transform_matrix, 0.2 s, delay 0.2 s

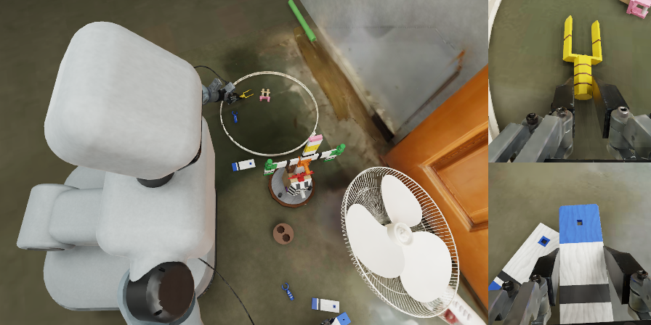R 514 -374 55, 62 30 -72, 43 -90 0, 40. L 161 723 12, 67 38 -64, 49 -87 0, 16. Camera 159 -190 1290, 1 38 -93, 100 -3 0
right matrix: 0.649 0.435 0.625 0.514 0.313 -0.901 0.302 -0.374 0.694 0.000 -0.720 0.055; gripper: 0.040
left matrix: 0.558 0.494 0.667 0.161 0.313 -0.869 0.382 0.723 0.768 -0.005 -0.640 0.012; gripper: 0.016

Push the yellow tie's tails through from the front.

right matrix: 0.648 0.434 0.625 0.514 0.312 -0.901 0.302 -0.374 0.694 0.000 -0.720 0.055; gripper: 0.000
left matrix: 0.556 0.492 0.670 0.163 0.315 -0.871 0.378 0.721 0.770 0.000 -0.639 0.012; gripper: 0.000
